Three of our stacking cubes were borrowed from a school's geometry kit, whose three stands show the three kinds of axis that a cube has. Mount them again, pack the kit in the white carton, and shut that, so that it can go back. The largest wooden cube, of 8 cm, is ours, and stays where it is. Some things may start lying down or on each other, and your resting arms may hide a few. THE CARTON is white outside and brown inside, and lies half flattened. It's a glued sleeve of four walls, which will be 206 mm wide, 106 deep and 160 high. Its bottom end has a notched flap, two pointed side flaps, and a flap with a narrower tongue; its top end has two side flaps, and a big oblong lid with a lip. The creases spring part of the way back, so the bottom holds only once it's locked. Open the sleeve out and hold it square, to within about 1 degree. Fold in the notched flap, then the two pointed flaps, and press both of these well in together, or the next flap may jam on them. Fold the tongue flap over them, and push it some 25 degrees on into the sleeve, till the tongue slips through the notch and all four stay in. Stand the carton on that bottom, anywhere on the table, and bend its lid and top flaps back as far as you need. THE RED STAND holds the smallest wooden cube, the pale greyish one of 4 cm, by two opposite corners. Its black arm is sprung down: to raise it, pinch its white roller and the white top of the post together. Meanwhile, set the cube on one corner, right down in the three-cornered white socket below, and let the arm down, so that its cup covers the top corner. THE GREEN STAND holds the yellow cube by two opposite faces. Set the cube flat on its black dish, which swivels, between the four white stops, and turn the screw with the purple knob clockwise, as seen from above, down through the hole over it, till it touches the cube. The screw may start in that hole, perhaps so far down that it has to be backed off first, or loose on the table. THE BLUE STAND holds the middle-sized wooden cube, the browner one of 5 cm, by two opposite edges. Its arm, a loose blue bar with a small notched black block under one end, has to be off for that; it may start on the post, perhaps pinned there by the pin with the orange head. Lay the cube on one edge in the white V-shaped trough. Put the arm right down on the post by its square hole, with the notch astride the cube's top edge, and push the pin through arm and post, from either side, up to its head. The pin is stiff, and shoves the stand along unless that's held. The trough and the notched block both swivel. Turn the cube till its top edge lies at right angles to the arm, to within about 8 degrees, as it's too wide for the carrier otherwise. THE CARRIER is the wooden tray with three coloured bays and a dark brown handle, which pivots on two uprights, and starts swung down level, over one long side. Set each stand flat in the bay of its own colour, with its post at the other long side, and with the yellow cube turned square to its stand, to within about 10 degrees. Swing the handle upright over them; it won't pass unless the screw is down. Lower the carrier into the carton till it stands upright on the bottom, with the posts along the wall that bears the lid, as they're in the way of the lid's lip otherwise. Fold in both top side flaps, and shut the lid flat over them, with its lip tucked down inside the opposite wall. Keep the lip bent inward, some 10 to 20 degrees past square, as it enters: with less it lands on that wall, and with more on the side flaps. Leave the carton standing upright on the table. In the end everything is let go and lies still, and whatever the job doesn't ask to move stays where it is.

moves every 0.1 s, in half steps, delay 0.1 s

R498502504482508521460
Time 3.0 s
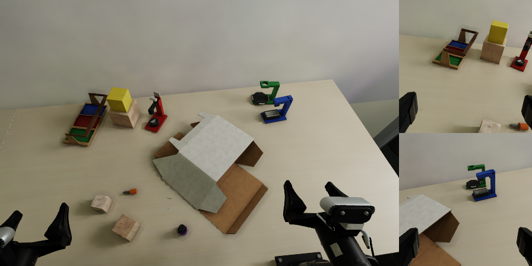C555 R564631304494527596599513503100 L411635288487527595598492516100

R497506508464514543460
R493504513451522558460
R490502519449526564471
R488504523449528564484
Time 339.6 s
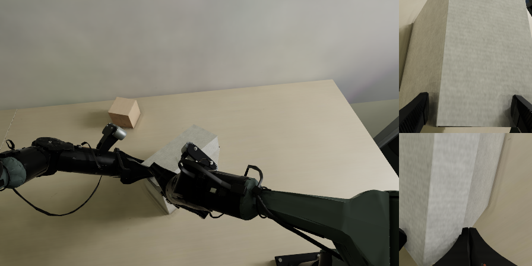C555 R483643302474592529576538447000 L466641317578560518558442443078

R454462542526496530500 L509500487
R457460539524496528500 L509500487
R459458533520494524500 L509502487
R464460527516494519500 L509504485
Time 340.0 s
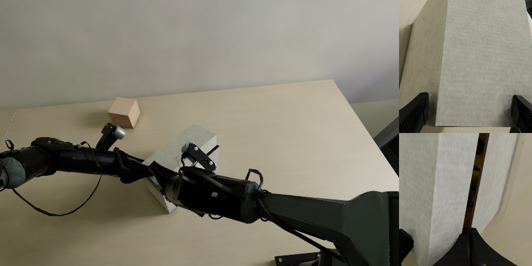C555 R481643305469588535573546449000 L466640317578560518558442443078

R466462523514494519500 L509504485
R466462521513494517500 L509504485
R468462521513494517500 L509504485
R468462521513494517500 L509504485
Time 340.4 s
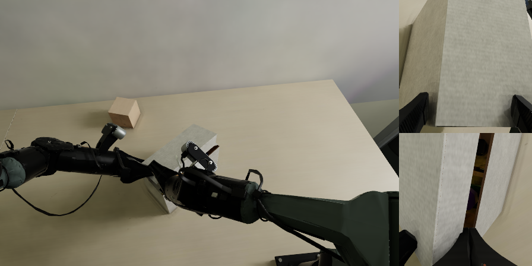C555 R481643305469588536573546449000 L466640317578560518558442443078

R468462521513494517500 L509504485
R468462521513494517500 L509504485
R468462521513494517500 L509504485
R468462521513494517500 L509504485
R475468514501494508500 L507512487
R481476507492494497500 L507522487
R486480505490494495500 L505528488
R488488503492494495500 L505536490
R492494501494496500500 L503540490496504504500
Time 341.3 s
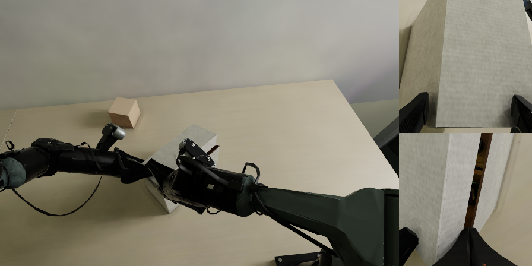C555 R482642303474592529576538447000 L466641317579558519557442442078

R494498502496498500500 L501544492496502504500
R496502502 L498538494496502504500
R500508500 L498530496
R502510498 L496532496498500506500
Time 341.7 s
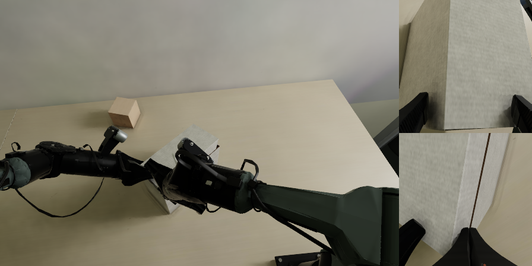C555 R482641303474593527577536447000 L466643317580558518556441442078

R504512496 L496534496497500508500
R504510496 L494534496499500510500
R504508496 L494536496499500512500
R504506496 L494538498503500516500
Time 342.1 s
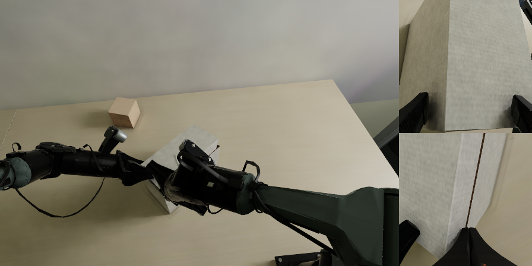C555 R483642302474593526577536447000 L466643317580557518555440441078

R504506496 L496538496505500518500
R518502481 L496538496508500521500
R531498468 L494540496512500525500
R542486457500500500540 L492542497514500527500
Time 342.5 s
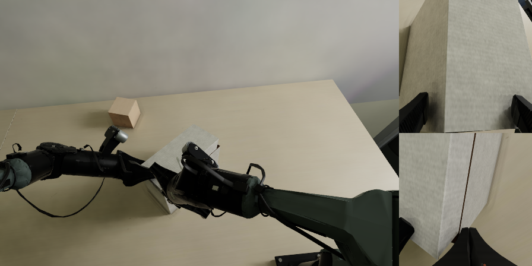C555 R485642299474593526576536447000 L467643318579558520556444439078

R541480459500500498540 L492544497512498527500
R541480465498500496528 L490546495510500525500
R536486471498500494508 L489548493506500523500
R532490475 L489548493502500520500
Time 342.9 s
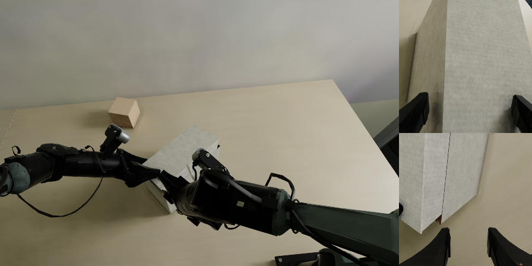C555 R491637293473593526576537447039 L467642318576560525559451436078

R528494478 L489550493500500520500
R523496484 L489550491499500518500
R521498488498502496500 L489550491499500518500
R519498488 L489550491499502518500
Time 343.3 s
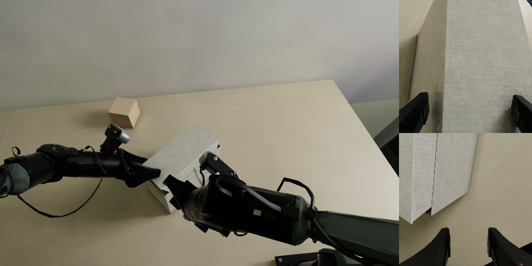C555 R494635290474593525577536447039 L467642318576560525560451436078

R517500487 L489550491499502518500
R517500487 L489550491499502518500
R515502489498500496500 L487550491499502518500
R513504493 L487550491499502518500
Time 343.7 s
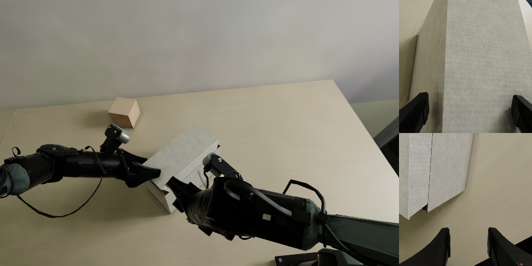C555 R496633288474593525577536447039 L467642318576560525560451436078

R508506497 L489550491499502518500
R506508497 L489550491499502518500
R504508498 L489550491499502518500
R504508498 L489550491499502518500
